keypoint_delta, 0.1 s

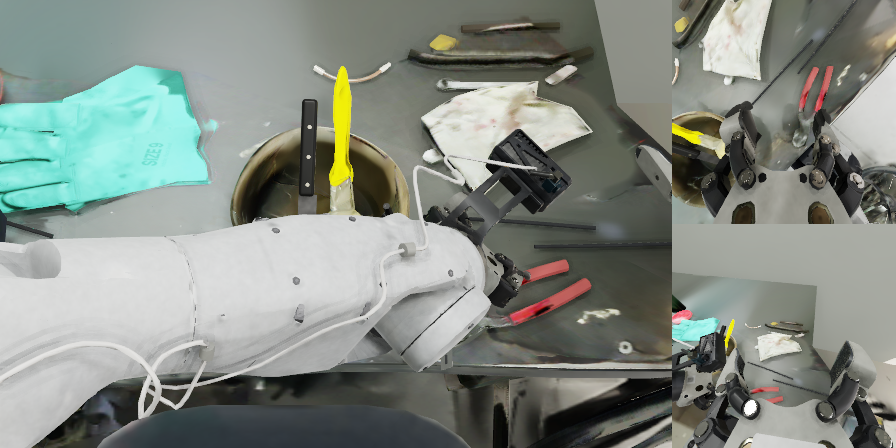R 363 595 326, -28 25 93, 96 -1 29, 120. L 217 773 279, 47 77 43, 68 0 -73, 77. Camera 875, 8 93 36, 100 -8 0

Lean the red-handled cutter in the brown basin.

R500500500 L508508497507497489508498502
